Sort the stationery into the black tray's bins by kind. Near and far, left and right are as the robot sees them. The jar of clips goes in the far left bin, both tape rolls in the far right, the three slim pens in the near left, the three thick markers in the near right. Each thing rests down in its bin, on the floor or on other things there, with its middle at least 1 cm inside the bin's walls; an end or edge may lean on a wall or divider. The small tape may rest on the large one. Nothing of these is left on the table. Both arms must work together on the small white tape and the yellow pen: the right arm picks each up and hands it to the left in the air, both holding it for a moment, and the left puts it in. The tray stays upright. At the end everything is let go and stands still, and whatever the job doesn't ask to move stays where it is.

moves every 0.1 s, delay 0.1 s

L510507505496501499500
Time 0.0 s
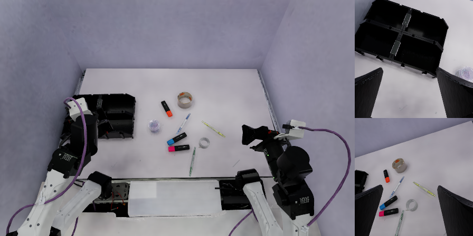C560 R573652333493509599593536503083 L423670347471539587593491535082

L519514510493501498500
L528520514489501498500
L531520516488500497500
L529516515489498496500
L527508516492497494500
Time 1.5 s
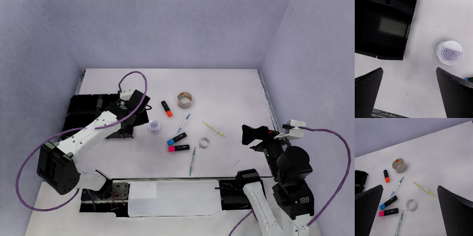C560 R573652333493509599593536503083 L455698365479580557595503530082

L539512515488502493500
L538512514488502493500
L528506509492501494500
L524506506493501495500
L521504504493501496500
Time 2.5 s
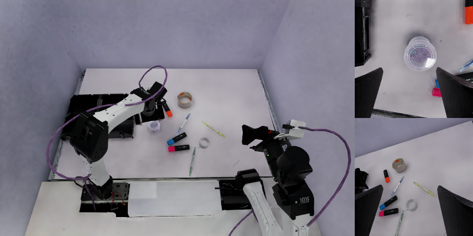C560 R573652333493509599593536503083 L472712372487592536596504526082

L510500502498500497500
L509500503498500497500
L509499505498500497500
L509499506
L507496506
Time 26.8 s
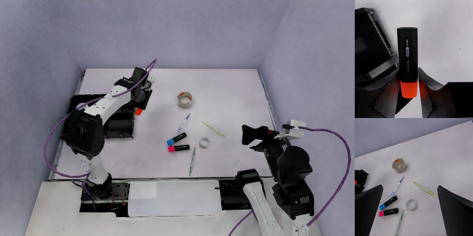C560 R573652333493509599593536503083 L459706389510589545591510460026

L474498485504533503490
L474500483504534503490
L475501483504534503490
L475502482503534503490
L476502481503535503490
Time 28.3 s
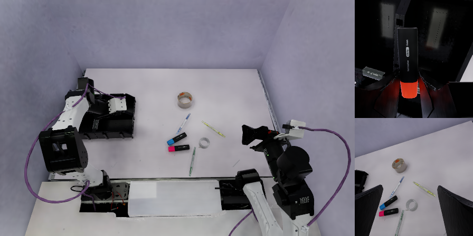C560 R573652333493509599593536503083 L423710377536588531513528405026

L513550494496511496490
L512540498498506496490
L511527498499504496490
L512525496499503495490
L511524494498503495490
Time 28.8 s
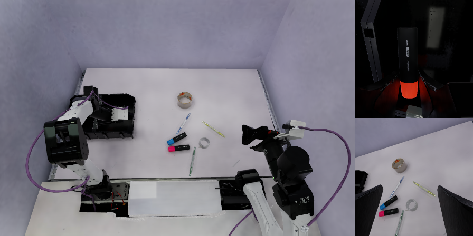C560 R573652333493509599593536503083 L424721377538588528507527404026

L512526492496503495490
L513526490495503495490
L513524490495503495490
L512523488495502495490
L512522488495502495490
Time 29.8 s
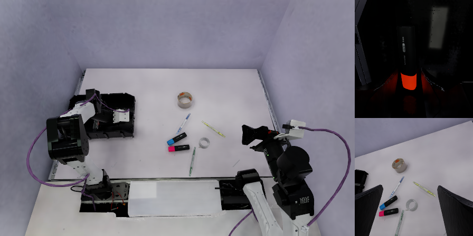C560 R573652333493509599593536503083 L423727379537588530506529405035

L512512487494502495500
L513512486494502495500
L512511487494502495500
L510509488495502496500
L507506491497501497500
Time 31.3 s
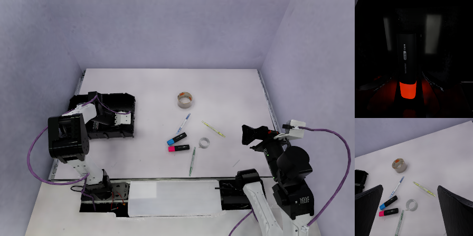C560 R573652333493509599593536503083 L427730376543587525505526404034

L498499500
L498499500
L498499500
L498499500
L498499500
L498483499
L498467497
L499445494499498501500
L498425500503498501500
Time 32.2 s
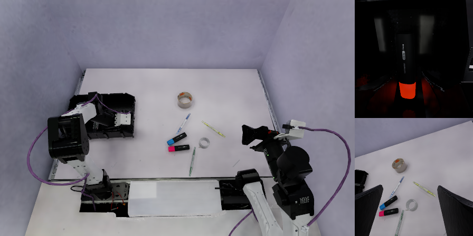C560 R573652333493509599593536503083 L428727372544588519506518402034

L507427501504496502500
L517442496501494502500
L531467490497493501507
L539481491496493501507
L541487498499491501505
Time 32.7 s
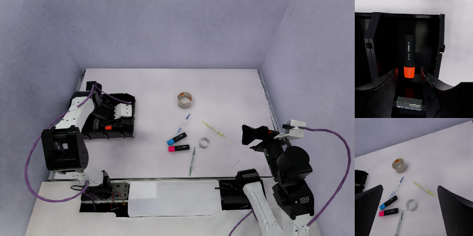C560 R573652333493509599593536503083 L436710368542589516510513401040

L541489502501489502500
L541492504502488501500
L541495507503488501500
L541497508503487500500
L543497510503487500500
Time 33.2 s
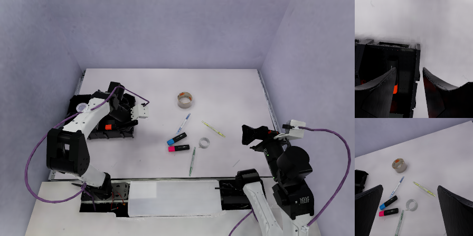C560 R573652333493509599593536503083 L452710362538592511518504402040

L545499510503487500500
L546500511502488499500
L548500514503488499500
L550496517505488498500
L553493520506488497500
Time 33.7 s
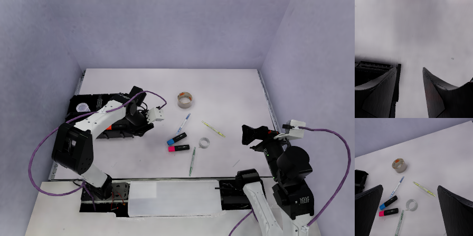C560 R573652333493509599593536503083 L466714357533594506527496404040

L555492519506488496500
L556493518506488495500
L556494517505488495500
L557495516505488495500
L558494516505489495500
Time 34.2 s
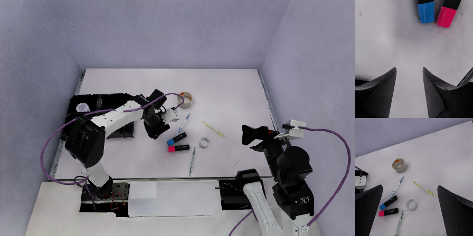C560 R573652333493509599593536503083 L482716355529595504538492408040

L545493517506491494500
L542494517506492494500
L538495517506492494500
L540496517507494494500
L537496515507496494500
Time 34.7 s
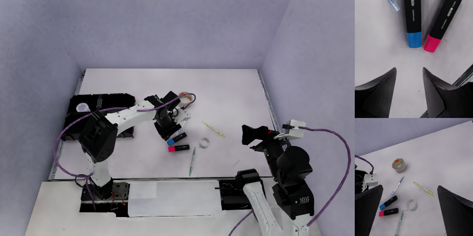C560 R573652333493509599593536503083 L495718354527596503547489413040

L531497516507496493500
L528497519508497493500
L527498521508497493500
L527498520509498493500
L527498520509499492500
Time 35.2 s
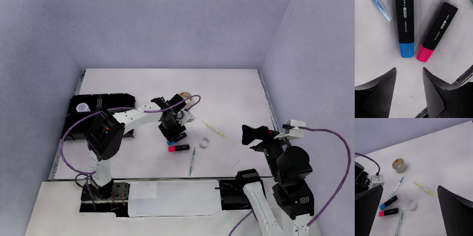C560 R573652333493509599593536503083 L498721353526597501551487415040

L527497520509499492500
L526498519509499492500
L525497518509500493500
L523495518509500493500
L521493519509501493500
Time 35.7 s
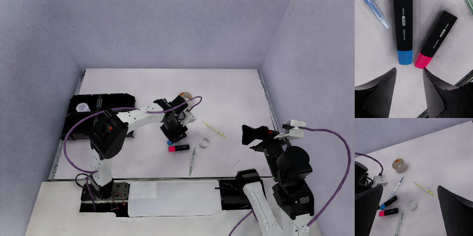C560 R573652333493509599593536503083 L500723352526596501553487416040

L520492519509501493500
L520492519509501493500
L520492520509501493500
L519492518509501493500
L515493514507501494500
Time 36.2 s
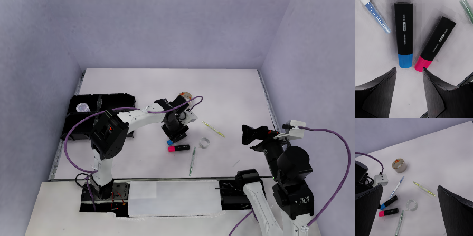C560 R573652333493509599593536503083 L503723355529596505553488416040

L510496509505501496500
L505497505503501498500
L502498503
hold
hold
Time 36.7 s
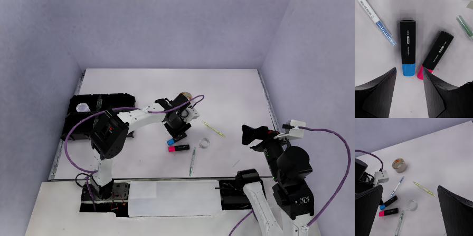C560 R573652333493509599593536503083 L505722358532594509552490415040

hold
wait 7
L500509498
L502518498
L502527498
L501536497
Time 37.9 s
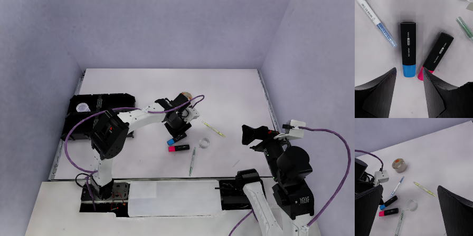C560 R573652333493509599593536503083 L506722358534594510552491415040

L497537495498500502500
L495532495
L497524496
L498520497
L498519498
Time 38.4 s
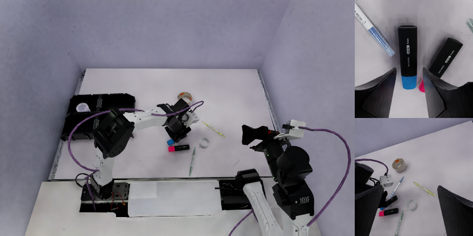C560 R573652333493509599593536503083 L506730358533594510551491415040

L497520497
L496519496
L495519495
L495516495498500502460
L495515495498500502460
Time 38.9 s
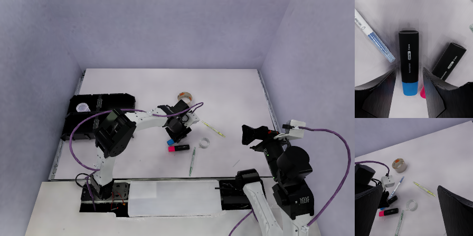C560 R573652333493509599593536503083 L507733358534594510551491415027

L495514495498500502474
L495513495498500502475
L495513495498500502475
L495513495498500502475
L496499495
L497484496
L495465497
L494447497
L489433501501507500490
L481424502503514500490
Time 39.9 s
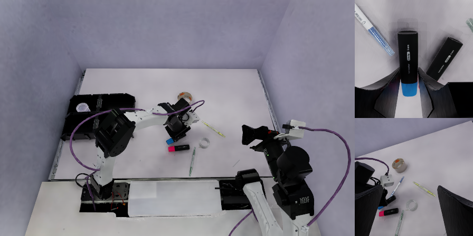C560 R573652333493509599593536503083 L506726358531595508550490414026

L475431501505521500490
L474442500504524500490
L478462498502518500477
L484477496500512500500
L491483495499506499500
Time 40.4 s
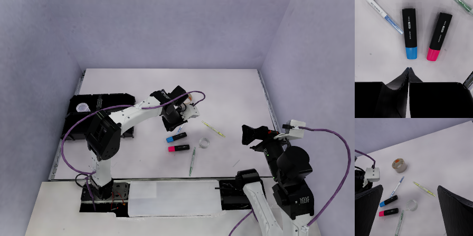C560 R573652333493509599593536503083 L501711359531595506531496405000

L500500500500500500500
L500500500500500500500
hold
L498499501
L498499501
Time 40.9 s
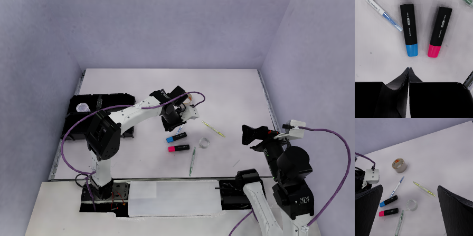C560 R573652333493509599593536503083 L500711359530595505528496404000

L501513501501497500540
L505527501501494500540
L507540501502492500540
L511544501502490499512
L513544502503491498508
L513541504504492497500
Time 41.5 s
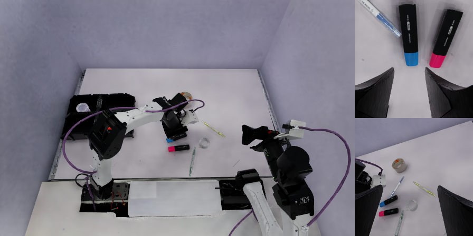C560 R573652333493509599593536503083 L501725358528596507533498406048

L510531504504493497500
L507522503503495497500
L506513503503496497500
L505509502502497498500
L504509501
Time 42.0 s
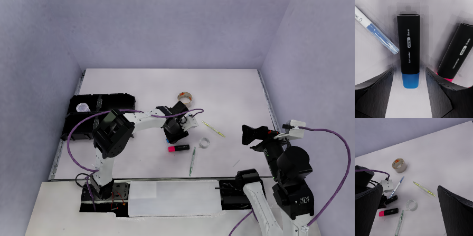C560 R573652333493509599593536503083 L502733359530595512537500407048

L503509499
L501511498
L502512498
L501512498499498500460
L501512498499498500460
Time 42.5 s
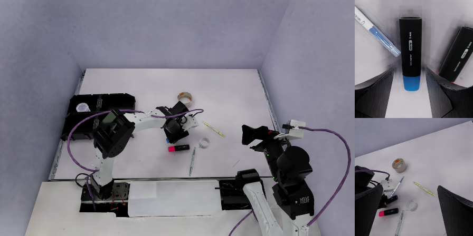C560 R573652333493509599593536503083 L503733359530594512537500407043

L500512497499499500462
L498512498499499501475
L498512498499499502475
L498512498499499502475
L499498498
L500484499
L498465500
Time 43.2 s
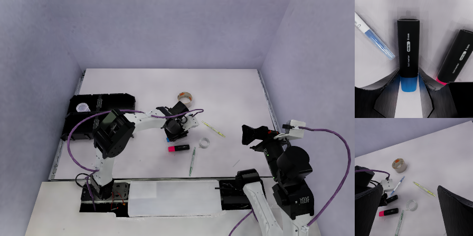C560 R573652333493509599593536503083 L503733359531594512537500407026

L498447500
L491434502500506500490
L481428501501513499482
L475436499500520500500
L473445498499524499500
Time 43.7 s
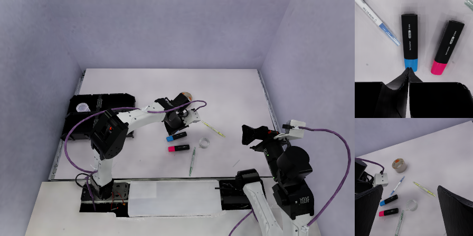C560 R573652333493509599593536503083 L501716361530595510529501404000

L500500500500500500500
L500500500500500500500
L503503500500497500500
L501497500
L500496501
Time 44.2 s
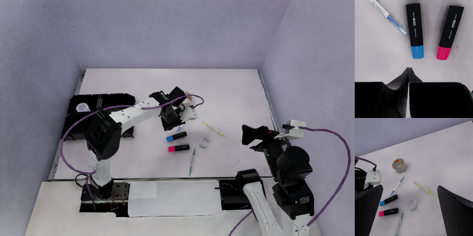C560 R573652333493509599593536503083 L499714362530595509524502403000

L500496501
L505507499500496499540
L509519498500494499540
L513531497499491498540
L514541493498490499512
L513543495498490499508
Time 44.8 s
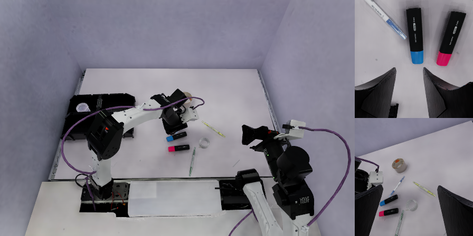C560 R573652333493509599593536503083 L501720361530595510528501404047

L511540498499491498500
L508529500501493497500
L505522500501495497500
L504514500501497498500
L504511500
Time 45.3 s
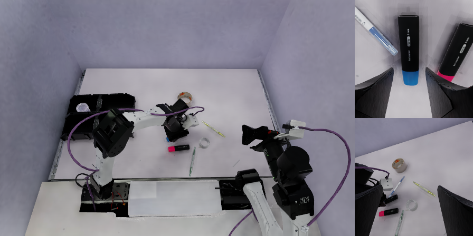C560 R573652333493509599593536503083 L503732360530595511534500406048

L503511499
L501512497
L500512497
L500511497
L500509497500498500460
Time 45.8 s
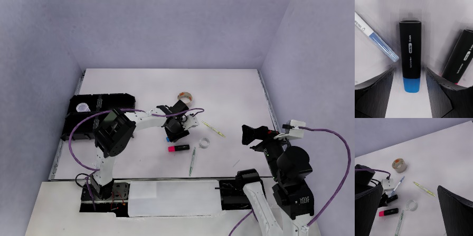C560 R573652333493509599593536503083 L503733361531594512534501406048

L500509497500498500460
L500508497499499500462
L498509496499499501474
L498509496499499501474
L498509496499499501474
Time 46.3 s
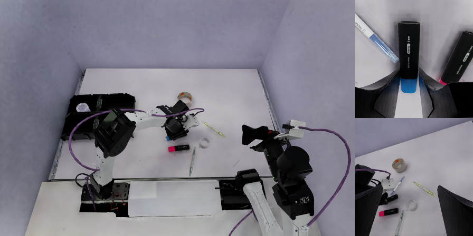C560 R573652333493509599593536503083 L504733361532594512534501406026

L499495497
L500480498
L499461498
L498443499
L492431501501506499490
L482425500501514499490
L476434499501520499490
